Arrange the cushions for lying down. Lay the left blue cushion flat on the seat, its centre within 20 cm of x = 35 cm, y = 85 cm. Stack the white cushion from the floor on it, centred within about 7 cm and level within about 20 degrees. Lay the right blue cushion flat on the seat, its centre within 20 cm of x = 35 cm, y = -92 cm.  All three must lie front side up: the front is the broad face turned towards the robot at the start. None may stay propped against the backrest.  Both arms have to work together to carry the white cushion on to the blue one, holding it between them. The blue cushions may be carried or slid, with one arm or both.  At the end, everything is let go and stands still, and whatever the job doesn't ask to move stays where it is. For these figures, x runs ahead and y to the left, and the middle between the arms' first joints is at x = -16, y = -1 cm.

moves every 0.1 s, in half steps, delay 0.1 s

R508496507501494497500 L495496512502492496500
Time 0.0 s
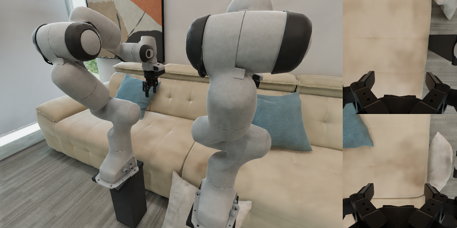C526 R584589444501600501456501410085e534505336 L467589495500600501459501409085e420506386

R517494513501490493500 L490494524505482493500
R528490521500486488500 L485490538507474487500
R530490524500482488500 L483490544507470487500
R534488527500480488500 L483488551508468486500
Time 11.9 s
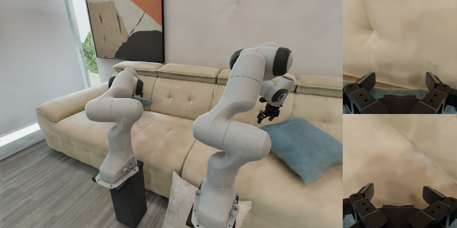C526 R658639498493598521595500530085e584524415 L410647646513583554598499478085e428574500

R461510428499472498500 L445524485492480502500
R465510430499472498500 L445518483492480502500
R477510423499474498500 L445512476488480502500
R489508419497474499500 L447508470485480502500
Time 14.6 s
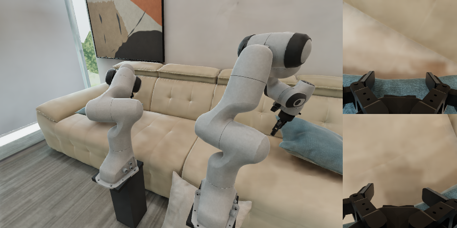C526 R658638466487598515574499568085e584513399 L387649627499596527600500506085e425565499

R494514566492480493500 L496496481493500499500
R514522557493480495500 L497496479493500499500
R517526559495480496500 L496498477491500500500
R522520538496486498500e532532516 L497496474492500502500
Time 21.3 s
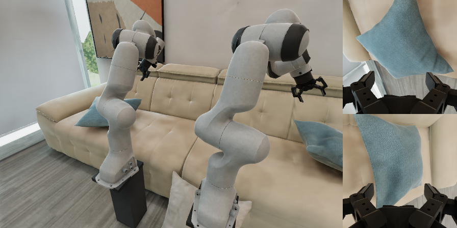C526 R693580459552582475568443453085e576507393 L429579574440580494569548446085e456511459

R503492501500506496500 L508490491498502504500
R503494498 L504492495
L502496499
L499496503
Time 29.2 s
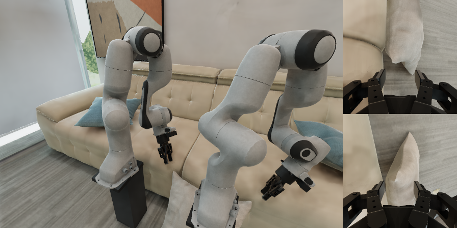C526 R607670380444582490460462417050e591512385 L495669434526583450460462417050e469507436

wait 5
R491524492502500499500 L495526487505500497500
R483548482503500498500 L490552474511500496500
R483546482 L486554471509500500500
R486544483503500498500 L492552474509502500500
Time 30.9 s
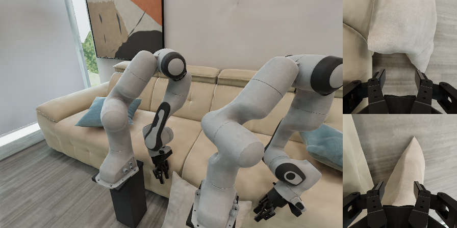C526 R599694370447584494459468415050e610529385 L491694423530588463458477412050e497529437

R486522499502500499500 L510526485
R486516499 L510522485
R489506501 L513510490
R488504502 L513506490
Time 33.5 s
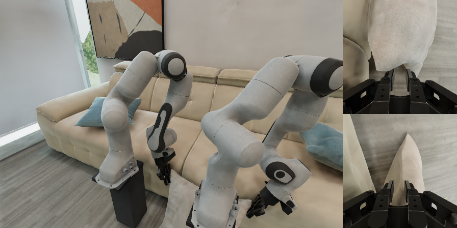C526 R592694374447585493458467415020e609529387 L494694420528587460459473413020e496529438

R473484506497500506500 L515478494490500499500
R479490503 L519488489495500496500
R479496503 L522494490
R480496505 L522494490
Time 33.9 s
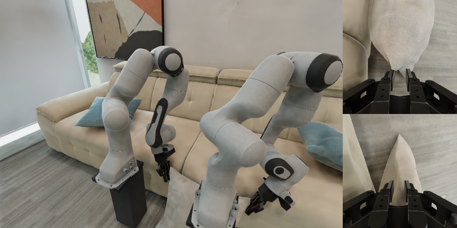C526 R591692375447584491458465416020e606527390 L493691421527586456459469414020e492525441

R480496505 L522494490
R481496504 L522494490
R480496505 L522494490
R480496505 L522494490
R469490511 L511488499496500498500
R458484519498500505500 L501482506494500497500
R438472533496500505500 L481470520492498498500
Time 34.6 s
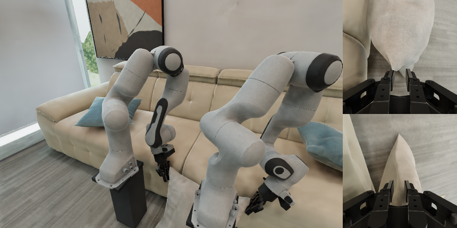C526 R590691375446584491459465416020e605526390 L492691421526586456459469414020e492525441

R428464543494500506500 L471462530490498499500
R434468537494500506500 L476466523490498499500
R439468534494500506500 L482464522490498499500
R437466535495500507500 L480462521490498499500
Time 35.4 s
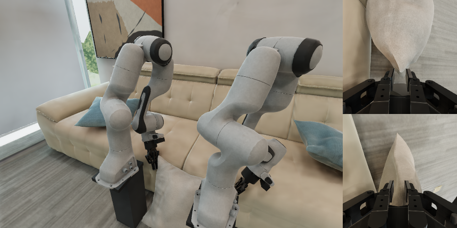C526 R573679389444581485460458419020e589514394 L475678434521582447462457418020e474514447

R471400555482498513500 L505396525480496502500
R491400553484498512500 L524394526480496502500
R499398556484498512500 L532394528480496502500
R497412552486500508500 L535406529485498502500
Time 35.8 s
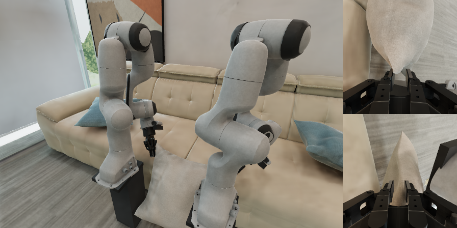C526 R573660400440576476464448423020e572504388 L472660441520577439466447422020e451502440

R496426546489500509500 L534418527487500501500
R496436541491500508500 L536426528489500501500
R496434546491500508500 L538426531491500500500
R499428551491502505500 L541422541493498499500
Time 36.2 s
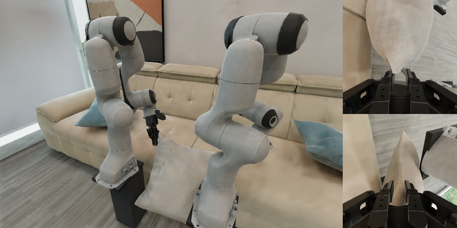C526 R577646409438573471466441426020e565501382 L476645449518573434467441426020e437498433

R498428554494502506500 L542422543493498499500
R498434554494502506500 L545428543491500500500
R501440555492502507500 L545434543491500500500
R506444568492502507500 L552438556491500500500
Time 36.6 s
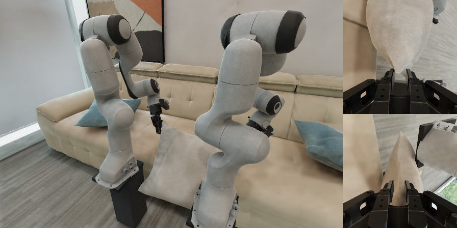C526 R581633418437571469466439429020e563500381 L481632459517571432468438428020e434498431

R510444579493502508500 L557440569491500500500
R510456579494502506500 L559450568493500499500
R509468569496502505500 L556464558494498497500
R505476562496502505500 L553474548495498498500
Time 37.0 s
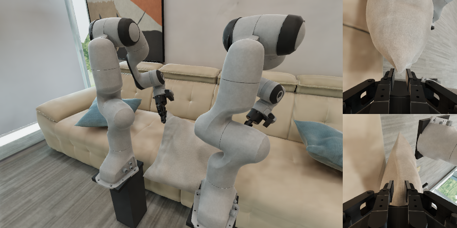C526 R587623432436569467467436431020e566502386 L488622474515569429468435431020e441499437

R506480568497502506500 L553476553
R508482571496502505500 L556480558
R508486571 L557484555496498498500
R507492569 L557490555495498496500
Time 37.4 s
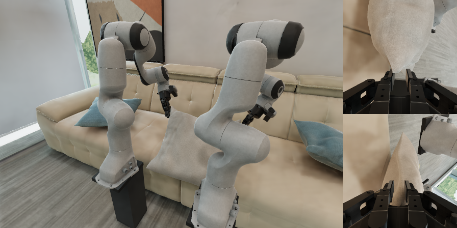C526 R593620443435568466467434432020e572505393 L494619486514568428469434431020e450503444

R508496571 L558492557
R508500571 L558496557
R508502571 L558498557
R508504571 L557500555496500498500
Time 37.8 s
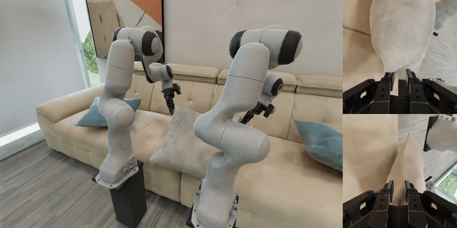C526 R599620455435567465467434433020e578511401 L500620500514567428469434432020e459509453

R506506572 L557502555e529540550
R508510571 L558506557e524542551
R506510572 L558506557
R508510571500504504500 L557508555
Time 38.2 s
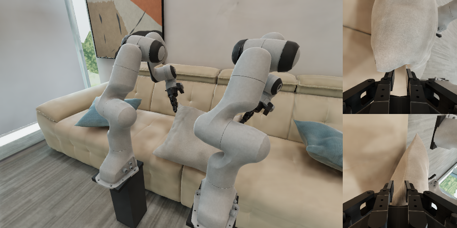C526 R604623467435567465467434433020e584519408 L506622513514567427469433433020e465517463

R509518569 L557518553500500496500
R506526568 L556526551
R506530568 L554528547
R505536566 L553534546
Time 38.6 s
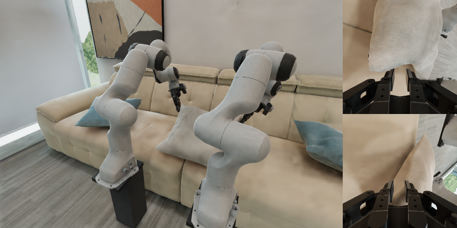C526 R610628478434567466467434433020e590529416 L512628525513567427468433433020e470528472

R504538564503502501500 L552536544501498497500
R502544561 L550542540
R500540557 L547538535502498495500
R497534552 L545530527502498495500
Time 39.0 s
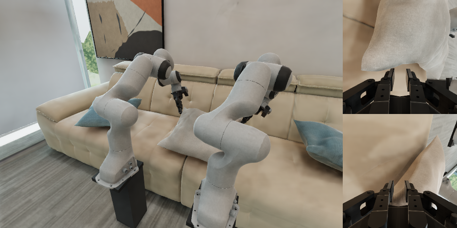C526 R614637487434568467466435432020e594541423 L516637535513568428468434432020e473541481

R493526545 L541522520
R490520540503502501500 L540516514
R489516534 L538514511
R487512530 L538510506
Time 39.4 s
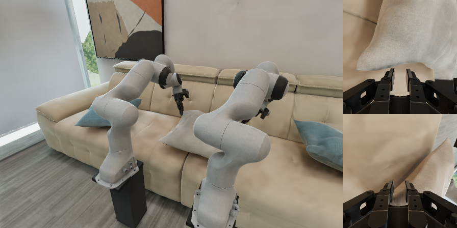C526 R617643493434568467467435432020e596551426 L519643540514569429468435431020e473549485

R486512528 L536506503
R486510528 L535504501
R484510529 L533506502
R484508528 L534508504
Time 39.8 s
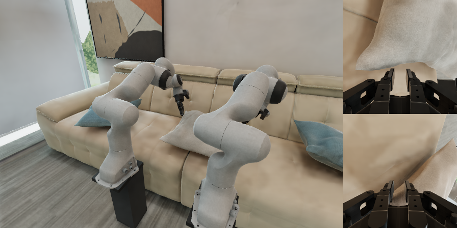C526 R618645495434568467467435432020e597556428 L520645542514569429468435431020e473554487

R484508528 L536508503
R483506523 L534502499
R481502520 L534498495
R480500518 L533496493
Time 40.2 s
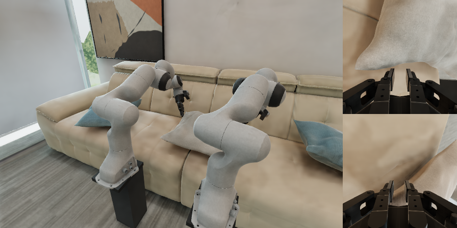C526 R619647496434568467466435432020e598559429 L520647544514569428468435431020e473558488

R480498518 L532496491
R478498517 L532496491
R478498517 L532496491
R478498517 L532496491
R478498517 L532496491
R478498517 L531494489
R493498511506502499500 L517496497505498493514
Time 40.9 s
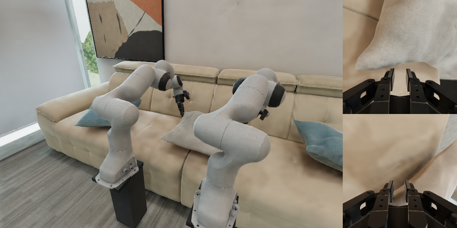C526 R619647497435568468466435432020e598559428 L520647544514569429467435431020e473557488

R509498504511502496500 L503496505508498491514
R523498492517502493500 L483496507516498491512
R534500474517500490500 L464498506519500494500
R528502464522502485500 L457502497523504496500
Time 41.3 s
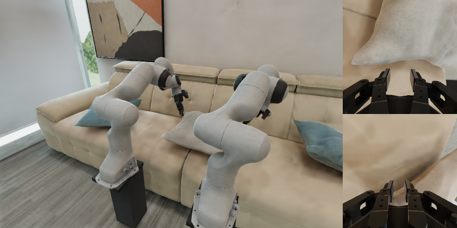C526 R623647496437573474464443426020e597552426 L518647546518573434465442426035e472551486

R515502462525504483500 L461504483523504496500
R492502461529504482500 L472510467526506501500
R484502459529504479500 L474510457527506503500
R477504455529506479500 L476508449527508503500
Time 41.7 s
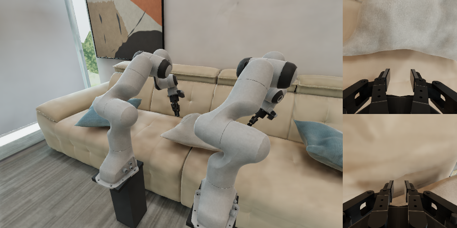C526 R626647489445583490457462418020e593533416 L510649544517583447461456419035e472536477

R475502456531506478500 L475508452529506502500
R478500457531506478500 L472510451529506502500
R478500457531506478500 L475510452529506502500
R476500458529506479500 L477510451527506503500
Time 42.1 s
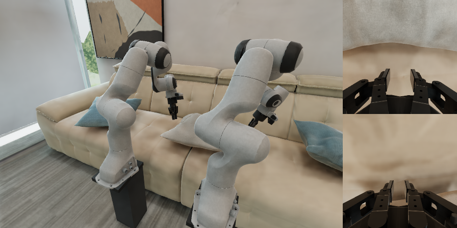C526 R622646481459590511450488414020e584517405 L504651534513592463457471414035e472522465

R478500462528504480500 L476508458525506504500
R484500477518502487500 L483502470517504502500
R488500484515504489500 L489502476514504501500
R494498485515502489500 L489502481513504502500
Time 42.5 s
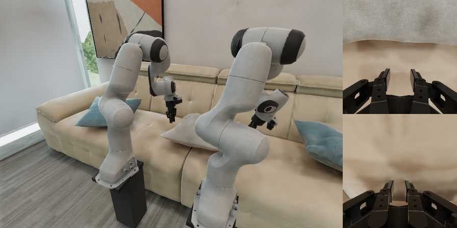C526 R619646475470591527448508415020e577509397 L500653527510597477454484413035e469514456

R490500478515502489500 L490504478513502502500
R487498482512502493500 L494500481512500500500
R494498494507502496500 L495498491507500501500
R495500491504502495500 L496498489505502502500
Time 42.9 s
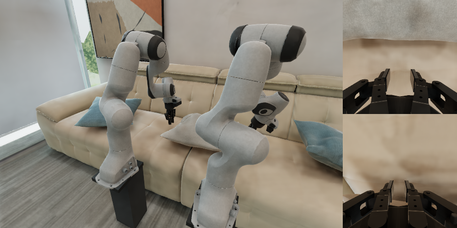C526 R617646472476590536447519417020e574507394 L498654524509598484453490412035e467512452

R495500491506502494500 L498498488505502502500
R493498488509502492500 L497500486509502500500
R492500486509500492500 L494500485509502500500
R495498491506500494500 L495500491506500499500
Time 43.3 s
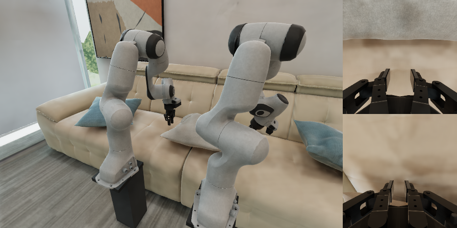C526 R617646470479589541447525419020e573506393 L497654522508599488452494413035e466510450

R496498498 L499498494
L503496498
L503496498
L503496498
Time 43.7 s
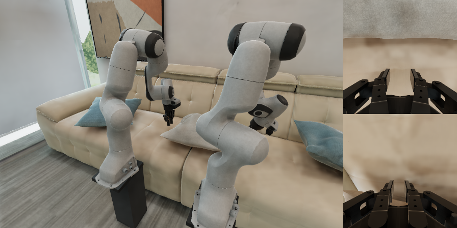C526 R616646469481588543448528419020e572505392 L496654521508599490452495413035e465509449

L503496498
hold
hold
hold
hold
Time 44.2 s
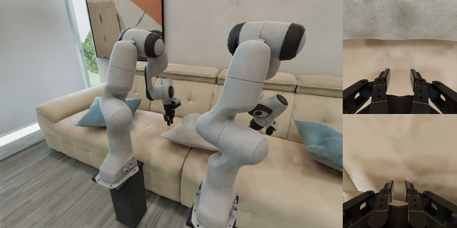C526 R616646469481588542448528419020e572505392 L497654521508599490452495413035e466510449

R478522506498500501495 L504524495
R458542510497502499495 L508546491497500499500
R462538510 L508544493
R472522511 L514526497
R476510514 L522508494
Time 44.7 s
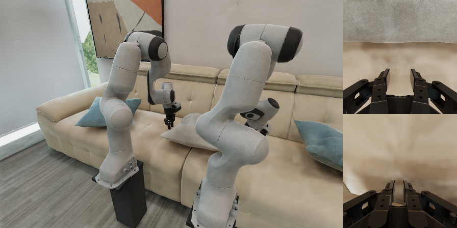C526 R609652470482589541447526419015e573507396 L498661519508599489452494413035e470513452

R465512515 L529508486
R463512516 L532506487
R474496515 L528494493
R476488514 L526486490
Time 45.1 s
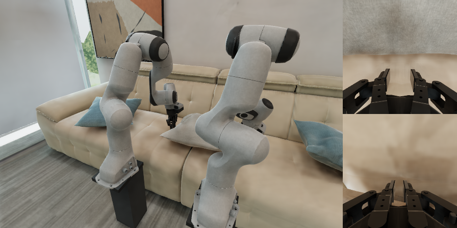C526 R604653473482589541447527419015e572507397 L502662518508599490452495412035e470513451

R473456522 L523452496
R468428529 L518422504
R466424529 L515418503
R465444520498498505500 L515438498
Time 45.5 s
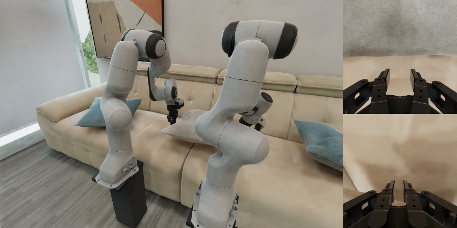C526 R604644476484589542447528420015e567504393 L502652520508599490452496412035e467510448

R472480511497496506500 L519476489
R476494511498496505500 L524490489
R476500511500498504500 L523496487
R475500512 L522496490
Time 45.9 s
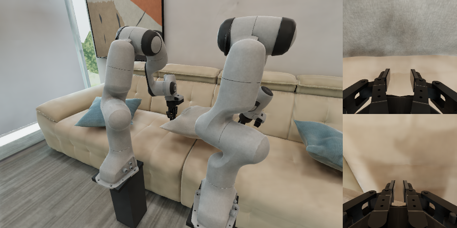C526 R603639476484590541447527420015e563502389 L502647521508599490452495412035e463507446

R475500512 L522496490
R475500512 L522496490
R475500512 L522496490
R475500512 L522496490
R451492528501496506500 L497484502
R428484543503496505500 L473472513
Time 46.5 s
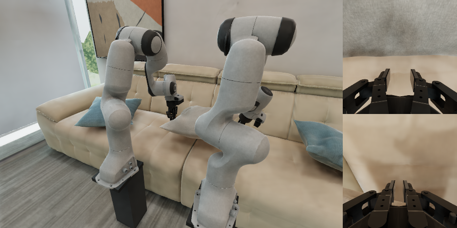C526 R602639476484590541447527420015e562502389 L501647521508599490452495412035e462507446

R416478550504496507500 L460464518499500498500
R418476546503496505500 L462464514500500500500
R425478542503496505500 L467470512
R421478547503496505500 L464470513500498500500
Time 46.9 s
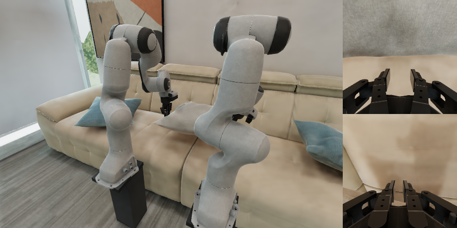C526 R591635484482589542448528419015e559501389 L489641527507599491453496412035e456505445

R416476550503496505500 L459468516
R416476547503496505500 L460466515499498498500
R418476546503496505500 L465468515500500500500
R418476546503496505500 L464468518
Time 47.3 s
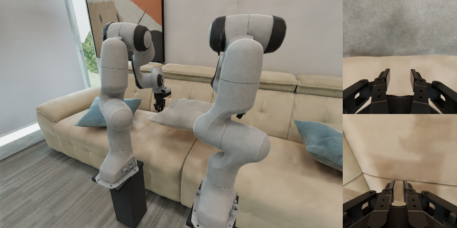C526 R579631491481588543449529419015e555501389 L477636532506600493455497411035e450503445

R418476546503496505500 L464468518500500500500
R418476546503496505500 L464468518
R418476546503496505500 L463468516501498497500
R416476547503496505500 L463468516
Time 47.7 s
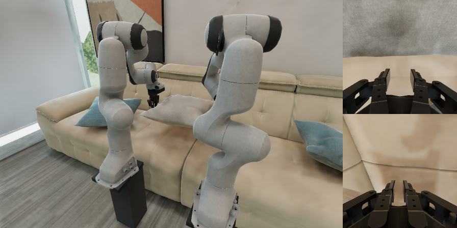C526 R568627499479587545450530419015e553501390 L464630538505600495456498410035e446502444

R416478547503494505500 L463470516500500500500
R418478546501496506500 L464470518500500500500
R421476547503496505500 L465470520
R418476546502496503500 L465470520499500498500
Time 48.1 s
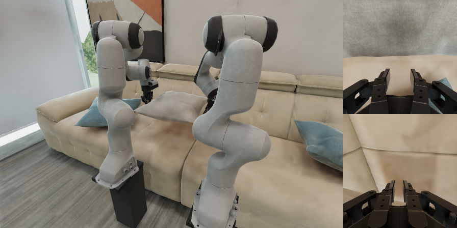C526 R556623506477586546451531418015e552501391 L452624544505600497458499409035e442501444

R415476546502496503500 L462470519499500498500
R418478546502496503500 L465470520500498500500
R418476546503496505500 L465472520
R415476546503496505500 L464472522499500498500
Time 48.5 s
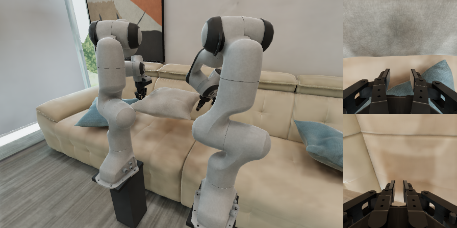C526 R544618514476585547453532418015e551502394 L439619549504600499460501409035e440501444

R417476545503496505500 L464474522499500498500
R417476545503496505500 L464474522
R417476545503496505500 L466474521499498498500
R417474545502496503500 L464474522
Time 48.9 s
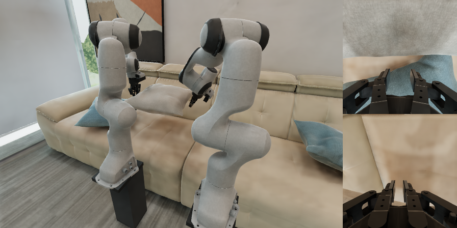C526 R532615521474584548454533418015e550503397 L427613555503600501461502408035e439502446

R419476544502496503500 L466474521499500498500
R415480541503496505500 L462476519499500498500
R414484539503496505500 L463480516499498498500
R413484538503496505500 L460482514501498497500
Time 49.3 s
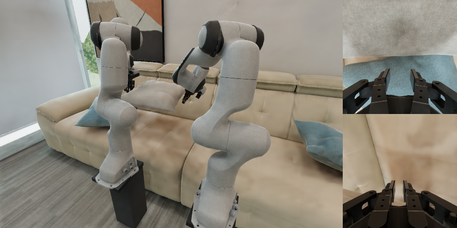C526 R520611529472583549455533417015e549505402 L414607560501600502463503407035e439503449

R411486534503496505500 L458486510
R409490531505494504500 L458488508501498497500
R407492530505494504500 L456492507
R407494530505496504500 L456492507501498497500
